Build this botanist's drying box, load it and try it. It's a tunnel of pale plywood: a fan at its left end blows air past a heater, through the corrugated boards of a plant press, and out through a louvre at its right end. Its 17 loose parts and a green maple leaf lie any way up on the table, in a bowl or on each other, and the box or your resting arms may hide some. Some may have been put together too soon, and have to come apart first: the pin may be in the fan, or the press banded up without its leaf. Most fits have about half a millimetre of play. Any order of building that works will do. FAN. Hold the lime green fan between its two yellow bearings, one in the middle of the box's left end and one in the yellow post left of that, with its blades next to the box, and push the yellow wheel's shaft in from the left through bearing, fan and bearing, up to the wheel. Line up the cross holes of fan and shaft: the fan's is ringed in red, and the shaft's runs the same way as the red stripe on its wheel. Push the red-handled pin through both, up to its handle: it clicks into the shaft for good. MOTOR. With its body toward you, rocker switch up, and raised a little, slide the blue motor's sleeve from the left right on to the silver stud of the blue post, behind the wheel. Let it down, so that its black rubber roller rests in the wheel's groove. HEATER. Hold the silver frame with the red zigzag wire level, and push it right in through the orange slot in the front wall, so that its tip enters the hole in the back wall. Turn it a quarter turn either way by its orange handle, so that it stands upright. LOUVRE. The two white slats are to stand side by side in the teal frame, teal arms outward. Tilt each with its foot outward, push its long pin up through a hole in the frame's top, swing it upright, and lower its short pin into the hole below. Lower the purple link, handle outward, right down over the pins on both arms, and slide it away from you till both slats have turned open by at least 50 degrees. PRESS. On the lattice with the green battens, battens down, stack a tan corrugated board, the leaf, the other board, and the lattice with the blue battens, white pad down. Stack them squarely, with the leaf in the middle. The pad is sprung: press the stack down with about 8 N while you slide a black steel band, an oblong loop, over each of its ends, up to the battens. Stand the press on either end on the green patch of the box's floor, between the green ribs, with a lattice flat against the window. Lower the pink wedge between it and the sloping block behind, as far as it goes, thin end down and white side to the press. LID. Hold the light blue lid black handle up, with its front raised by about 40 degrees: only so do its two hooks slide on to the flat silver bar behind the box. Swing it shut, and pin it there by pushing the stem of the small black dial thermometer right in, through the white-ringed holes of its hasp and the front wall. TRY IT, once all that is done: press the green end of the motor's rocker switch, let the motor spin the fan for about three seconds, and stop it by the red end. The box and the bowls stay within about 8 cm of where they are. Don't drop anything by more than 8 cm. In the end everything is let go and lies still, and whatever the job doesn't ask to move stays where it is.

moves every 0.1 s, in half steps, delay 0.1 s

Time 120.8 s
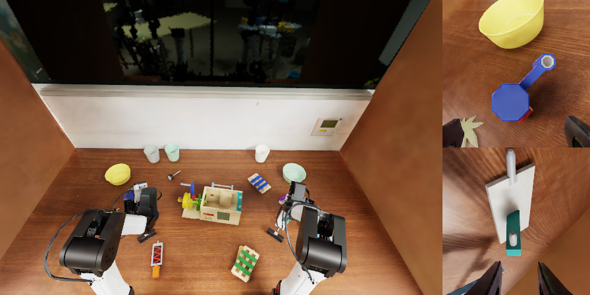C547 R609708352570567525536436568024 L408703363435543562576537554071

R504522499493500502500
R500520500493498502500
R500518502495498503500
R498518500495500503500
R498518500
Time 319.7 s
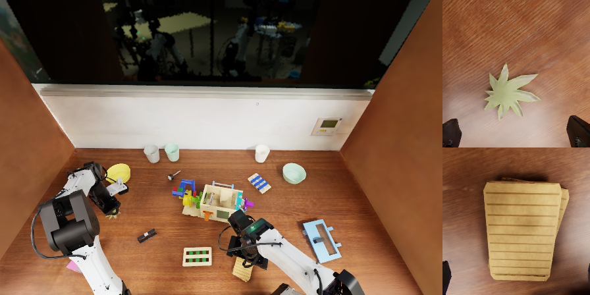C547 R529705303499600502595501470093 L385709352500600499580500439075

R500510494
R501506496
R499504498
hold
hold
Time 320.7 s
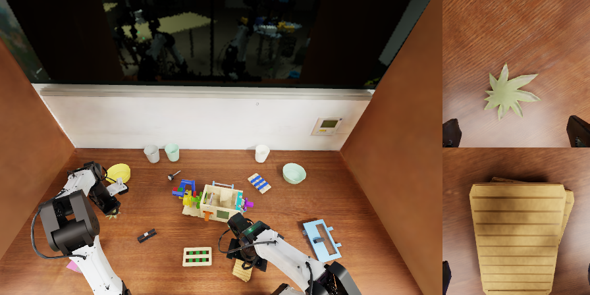C547 R530711302500600499595499469093 L385709352500600499580500439075

R499522496
R499516496
R499514498
R496514499
R496516501500498502500
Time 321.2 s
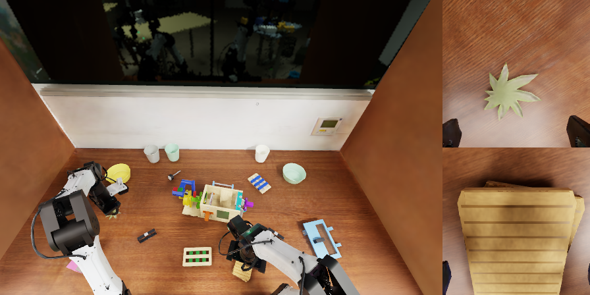C547 R530716302500600499595499469093 L385709352500600499580500439075

R496514501
R499508498
R499504498
hold
hold
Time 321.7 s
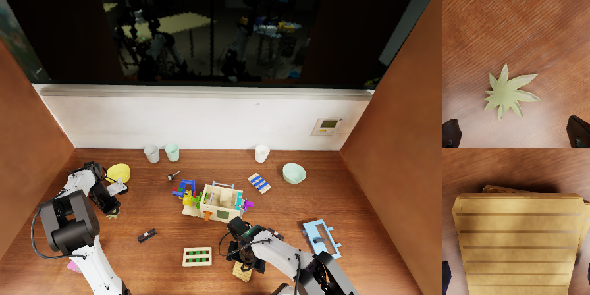C547 R530718302500600499595499469093 L385709352500600499580500439075

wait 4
R498500500500500502467
R498498500500500502467
R498498500500500502484
R500500500500500500495
R500498500500500500495
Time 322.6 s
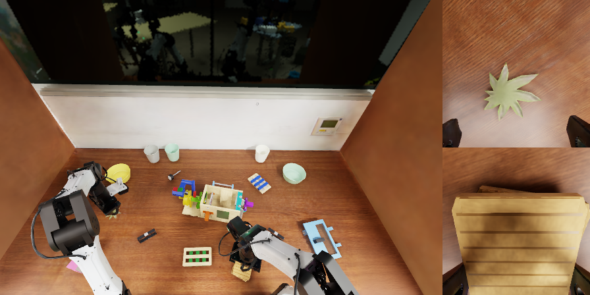C547 R529718302500600499595500469066 L385709352500600499580500439075

R500498500500500500495
R500498500500500500505
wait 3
R491470512507498506500
R479442524512496509500
R472430528514488510500
R465432530515482508500
R464460518508470500500
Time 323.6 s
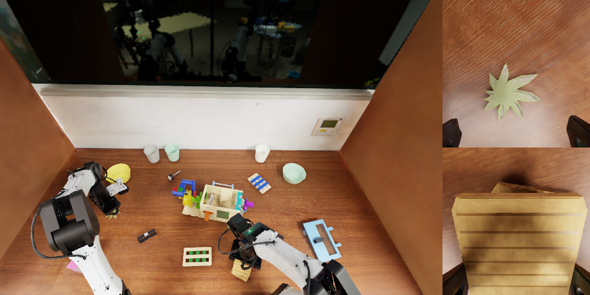C547 R528711303497600501596503472066 L385709352500600499580500439075

R462480513503462497500
R457488516503454495500
R452490517507450498500
R449486520509448498500
R449484520511448499500
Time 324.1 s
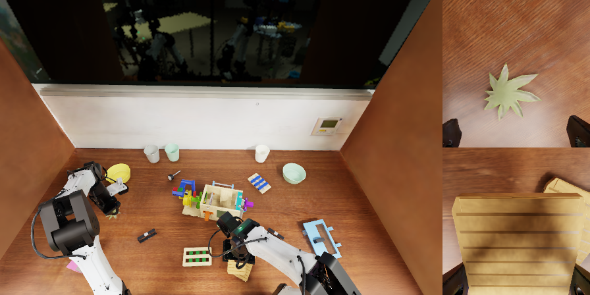C547 R520709303498600501600502497066 L385709352500600499580500439075

R448484524511446499500
R449486522511446499500
R447486523510446501500
R447486522512446501500
R447484522512444501500
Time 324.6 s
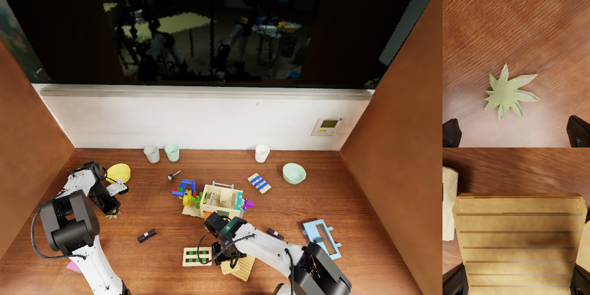C547 R512708304498600501595502531066 L385709352500600499580500439075

R445484521511444499500
R445486521511444499500
R447486520511444499500
R450488518511444499500
R448486518510444501500
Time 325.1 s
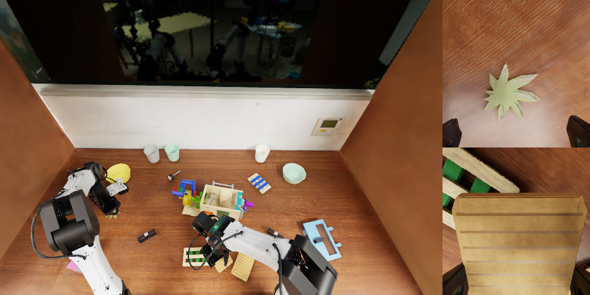C547 R502706306496600503577501564066 L385709352500600499580500439075

R448486516509444498500
R448486516509444498500
R449488514509444498500
R451488512507444498500
R449488512507444498500
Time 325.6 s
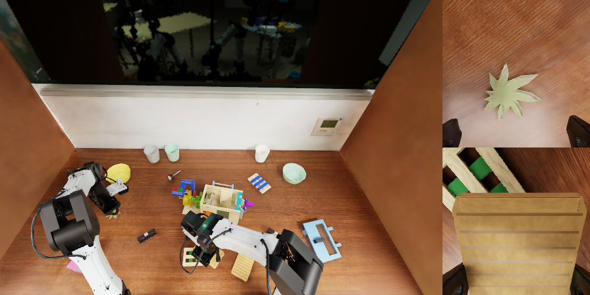C547 R493705307495600504551499586066 L385709352500600499580500439075

R447488513508444500500
R446488511508442500500
R448488509506442500500
R448490509506444500500
R450490510506446500500
